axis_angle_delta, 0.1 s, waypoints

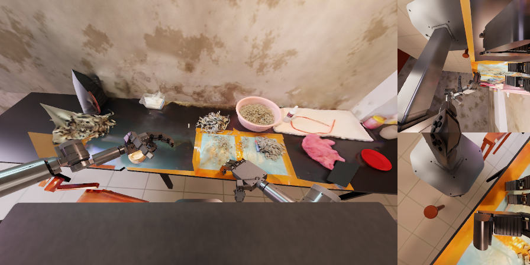R 256 -177 43, -29 10 -95, -96 -2 29, 124, tips -60 -28 152, -102 -168 146, -82 -195 141, -6 -90 64. L 382 188 141, -63 -78 -6, 59 -43 -68, 128, tips -61 47 147, -94 191 127, -73 217 120, -11 105 33. Base. Camera 60 0 704, 61 0 -79, 0 -100 0

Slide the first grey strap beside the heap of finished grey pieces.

right position: 0.6 -5.6 0.0; rotation: 0.01 -0.05 1.00 4.4; thumb: 0.0 0.0 0.0; index: -0.1 -0.1 0.0; middle: 0.1 0.1 0.0; ring: 0.0 0.0 0.0
left position: 0.0 0.0 0.1; rotation: -0.68 0.41 0.61 0.7; gripper: 12.8; thumb: -0.1 0.0 0.0; index: -0.1 0.1 0.0; middle: -0.1 0.1 -0.1; ring: 0.0 0.0 0.0
base: 0.0 0.0 0.0
